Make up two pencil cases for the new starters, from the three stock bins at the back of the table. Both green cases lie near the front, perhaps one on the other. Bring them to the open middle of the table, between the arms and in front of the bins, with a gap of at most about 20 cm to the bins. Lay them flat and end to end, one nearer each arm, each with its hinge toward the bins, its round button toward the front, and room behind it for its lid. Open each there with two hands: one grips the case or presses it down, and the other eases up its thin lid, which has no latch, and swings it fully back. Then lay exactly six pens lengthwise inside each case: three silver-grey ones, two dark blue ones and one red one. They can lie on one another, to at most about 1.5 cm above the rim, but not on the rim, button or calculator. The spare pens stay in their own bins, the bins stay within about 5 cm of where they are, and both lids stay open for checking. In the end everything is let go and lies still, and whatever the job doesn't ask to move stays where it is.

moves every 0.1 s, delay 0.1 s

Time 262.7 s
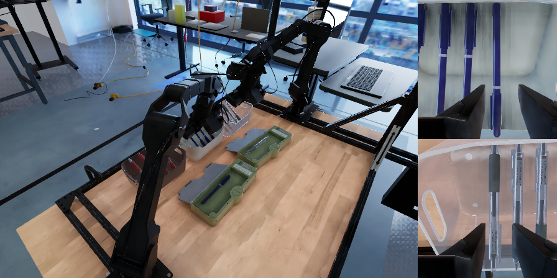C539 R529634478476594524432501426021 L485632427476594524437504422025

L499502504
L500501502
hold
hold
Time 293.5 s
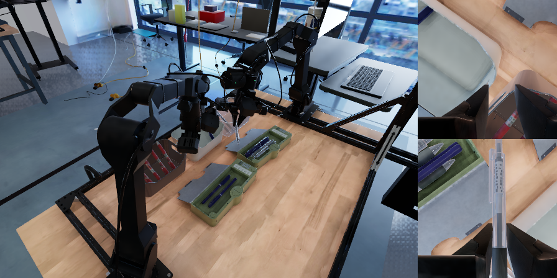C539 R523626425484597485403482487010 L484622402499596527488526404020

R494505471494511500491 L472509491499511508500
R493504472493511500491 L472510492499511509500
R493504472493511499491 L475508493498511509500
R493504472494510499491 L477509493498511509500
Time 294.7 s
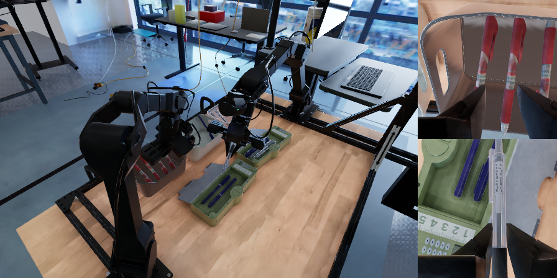C539 R516633390476592470407487535010 L462631396479595524439506421024

R494504477493510498491 L495503499498507505500
R495503480493510498491 L496504498
R496502483493510498491 L496504498
R496501484493510498491 L497503499
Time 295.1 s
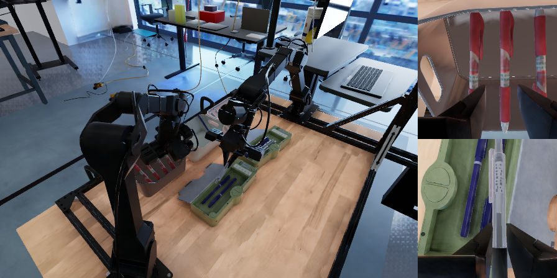C539 R513635382473590466413492549010 L460632395475594523432500427024

R497502486493510497491 L497502499
R497502489493510497491 L497502499
R498502491495507498491 L498501499
R498501492497503499491
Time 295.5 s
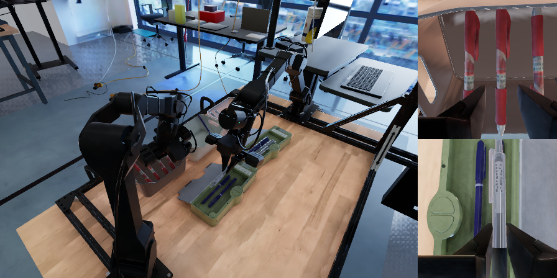C539 R512636376470588462421500561010 L459633395475594523432500426024

R499500495
R499500496
R499501495
R499501496
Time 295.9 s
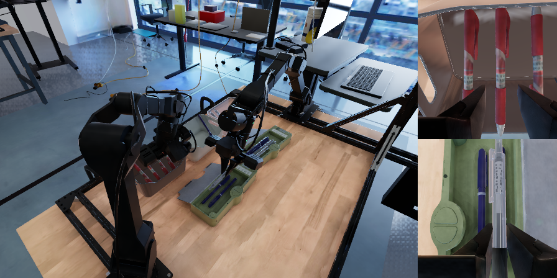C539 R511636374470587461421501562010 L459633395475594523432500426024

R500501497
R499500496
R499500496
R499500497
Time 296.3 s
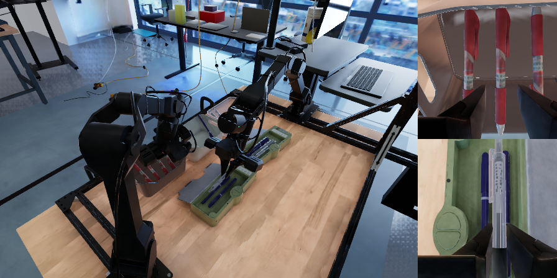C539 R511636372471587460421501562010 L459633395475594523432500426024

hold
hold
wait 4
R500509500 L494511503500503500500
R500518499 L488520508500505500500
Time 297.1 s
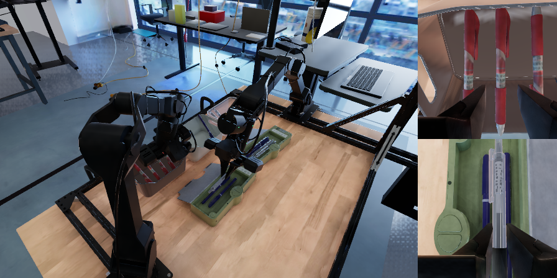C539 R511637372471587460421501562010 L458634395476594524432501427024

R500522500 L488523508500504500500
R499520500 L493520507
R499512500500501500514 L496513504
R500507500500501500508 L497508502
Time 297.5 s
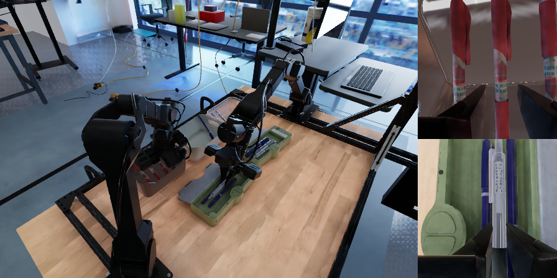C539 R511644372471587461421501562011 L455641398477594525429501430024

R500502500500500500505 L498504501499500500476
L500502500499500500476
R501492502 L500500500500500500488
R502484502 L500499500500500501491
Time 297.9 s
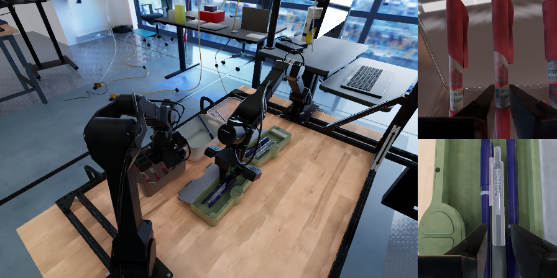C539 R511645372470587461422501562017 L454643398477594524429501430010

R503475504 L498487500500500501491
R503471505 L497474499500500500491
R502475515503497502500 L497465498501496498491
R502480524505493503500 L499464495501492496491
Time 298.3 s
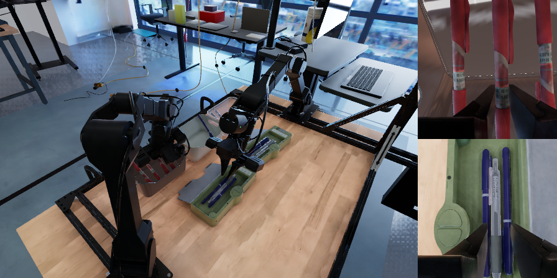C539 R512635374470587461421501562017 L454636398477594524429501429010

R500484528506491503500 L501464496502490495491
R500483530506491502500 L507475494502490495491
R501481531506492502500 L513484491502491495491
R501481532506492502500 L516489490502491495491
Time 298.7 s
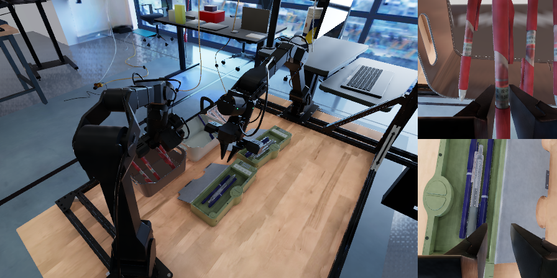C539 R512627385472589464415494552017 L455624396480595524439507421010

R500487521503494502500 L510492493501494496491
R500490519504492502500 L514497492501492495491
R501489522507489503500 L521499488502488494491
R501487527509487504500 L526501486502485492491
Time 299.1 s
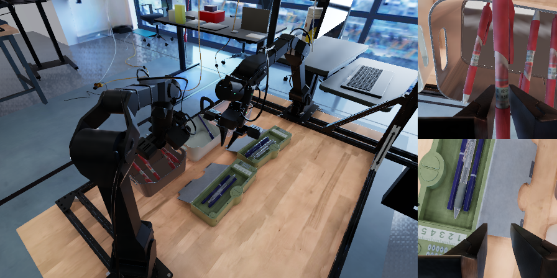C539 R512621396474591467409488539017 L463621392484596524452513413010

R500489528509486503500 L525502485501485492491
R500494528508486502500 L525503486501485493491
R500497529508486503500 L526503486501485493491
R500500529508486503504 L525505486501485492491
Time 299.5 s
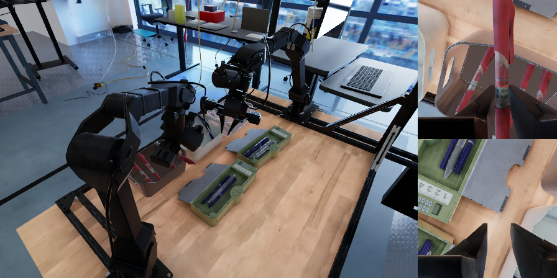C539 R512617406476593471404482522017 L472622387488597523470518406010

R500504529508486503500 L525505486501485492491
R500507529508486502500 L525506486501485492491
R501509528508486502500 L525506486501485493491
R500509527508486502500 L525508486500485493491
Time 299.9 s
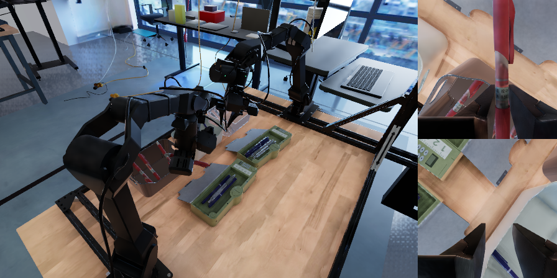C539 R512618417479595476402478501021 L482624381493597522492522403010

R500510528508486501500 L525508486500485493491
R500510528507485502500 L524509487500485492491
R500510529507485502500 L524509487500485492491
R500510529507486501500 L524509486499485493491
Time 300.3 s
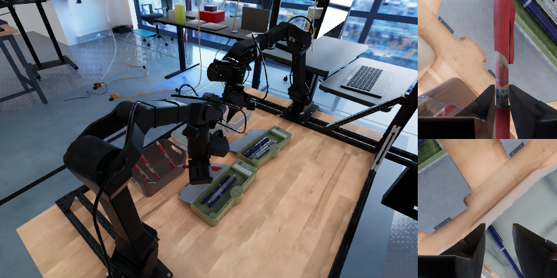C539 R512623430482597482406477476021 L493628375499598522518522404010

R500509528507486501500 L525509486499485493491
R500509528507486501500 L522508488499485493491
R500510527507485500500 L519507490499485493491
R500510527507485500500 L516506492498485493491
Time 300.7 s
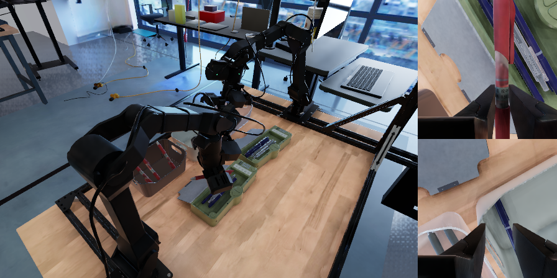C539 R512626440484598486411480458021 L501631371503598521537519409010

R500510525507485500500 L513506492498485493491
R500509522507485500500 L511506493498485493491
R500509518507485500500 L511505494498486493491
R500508516507485500500 L509503495498485493491
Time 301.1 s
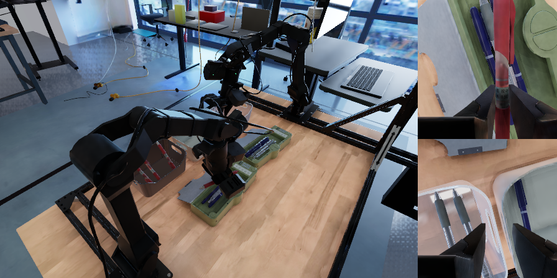C539 R512629450487599492424485437021 L506633368508598520559512420010

R501508514506486499500 L508503495498485493491
R500507512506486499500 L506503496497485493491
R500507510506485499500 L506502497497486493491
R500504506504491499500 L503501498498491496491
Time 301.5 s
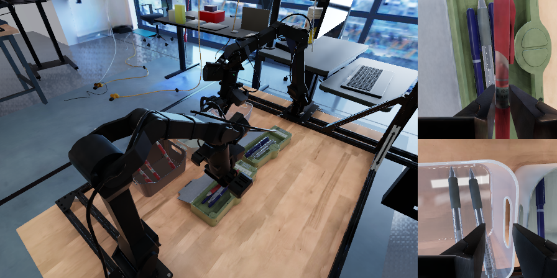C539 R512632454489599496436490424021 L509634366513597519573504432010

R501503505504491499500 L502501499499495498491
R500503505505489499500 L502501499
R500503504503491499500 L502501499
R500503503502495500500 L502500499
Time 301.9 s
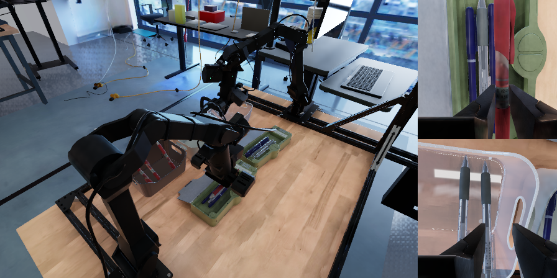C539 R512633456491600500448495415021 L510634365514597519577501437010

R500503504 L502501499
R500502503
R500501503 L501501500
R500502502 L501501499
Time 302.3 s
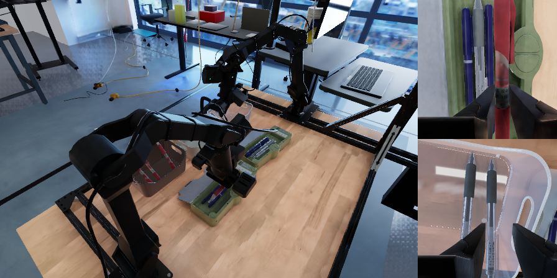C539 R512634458491600501450496413021 L511635365515597519577501437010

R500503503 L501501500
R500502503
R500501502
hold
